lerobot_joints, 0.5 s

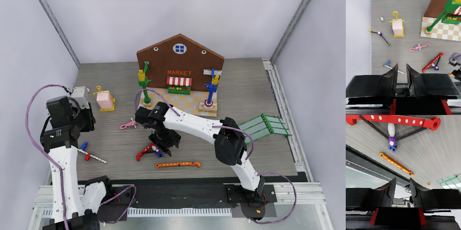R joints 62 123 111 -81 0 15, 167 25 104, -3 -5 -100, 72 -69 1, 40. L joints 14 51 61 -51 11 9, 244 339 237, 76 0 -65, 0 -100 1, 23. Camera -162 7 966, 50 1 -87, -1 -100 -2
{"right_j1.pos": 61.7, "right_j2.pos": 122.5, "right_j3.pos": 110.6, "right_j4.pos": -80.9, "right_j5.pos": 0.4, "right_j6.pos": 15.5, "right_grip.pos": 47, "left_j1.pos": 13.5, "left_j2.pos": 51.0, "left_j3.pos": 61.2, "left_j4.pos": -51.5, "left_j5.pos": 11.0, "left_j6.pos": 9.3, "left_grip.pos": 26}

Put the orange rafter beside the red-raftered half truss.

{"right_j1.pos": 65.3, "right_j2.pos": 115.9, "right_j3.pos": 100.3, "right_j4.pos": -74.8, "right_j5.pos": -0.4, "right_j6.pos": -7.0, "right_grip.pos": 47, "left_j1.pos": 13.5, "left_j2.pos": 51.0, "left_j3.pos": 61.3, "left_j4.pos": -51.5, "left_j5.pos": 11.0, "left_j6.pos": 9.3, "left_grip.pos": 26}
